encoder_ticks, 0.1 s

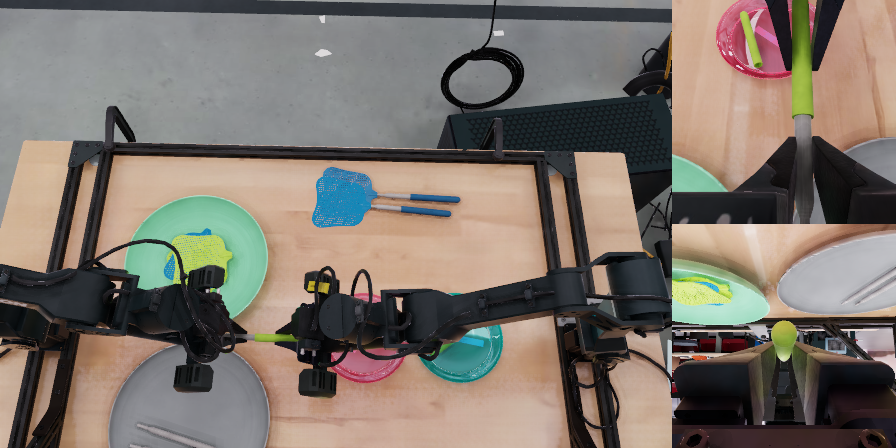R joints 3 108 64 6 3 3, -22 50 136, 1 81 -58, -100 1 1, 12. L joints -4 72 42 -16 -3 -2, -21 118 140, -1 -68 -73, -100 2 -1, 9. Camera -189 -28 1021, 37 0 -93, 2 -100 1
2085,3272,2780,2114,2077,2086,12,2001,2872,2522,1860,2017,2026,9

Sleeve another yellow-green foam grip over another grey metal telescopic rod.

2084,3274,2787,2118,2075,2084,0,2000,2873,2521,1875,2013,2025,0
